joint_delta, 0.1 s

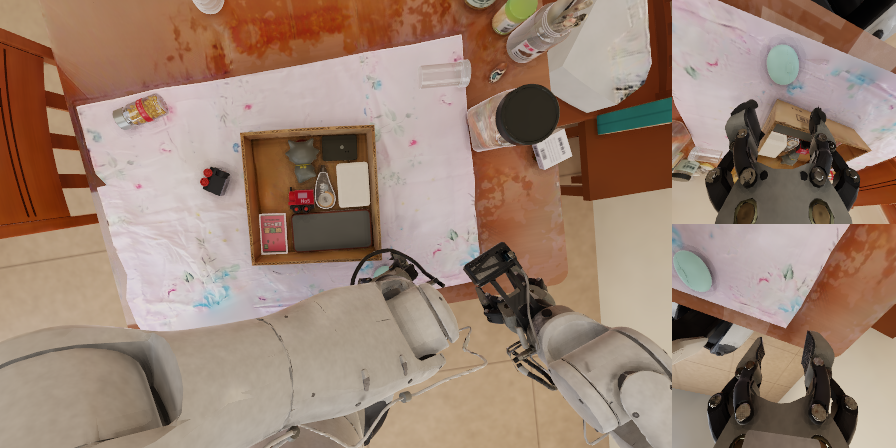R joints 4 -14 -20 -123 -14 6 63, 316 -270 114, 12 12 -98, 71 -71 0, 54. L joints -21 -103 40 -88 22 -34 -32, 287 -72 87, -3 -2 -100, -65 76 0, 67. Camera 444 44 706, -13 -2 -99, 18 -98 0

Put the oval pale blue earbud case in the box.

R500500500500500500500499 L514474496512475516480499
